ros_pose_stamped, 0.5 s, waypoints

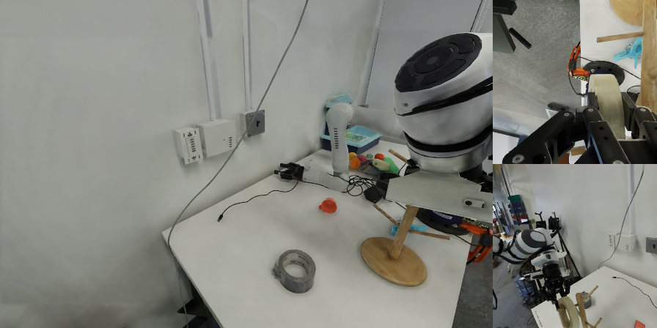R 438 -63 297, -18 -65 -74, 97 -1 -23, 26. Camera 441 470 560, 70 -55 -45, -64 -77 -5
pose: {position: {x: 0.4376, y: -0.0631, z: 0.2967}, orientation: {x: 0.635, y: 0.682, z: -0.322, w: 0.168}}
gripper: {position: 0.0259}

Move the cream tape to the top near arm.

pose: {position: {x: 0.4536, y: -0.0675, z: 0.2859}, orientation: {x: 0.638, y: 0.675, z: -0.327, w: 0.175}}
gripper: {position: 0.0461}
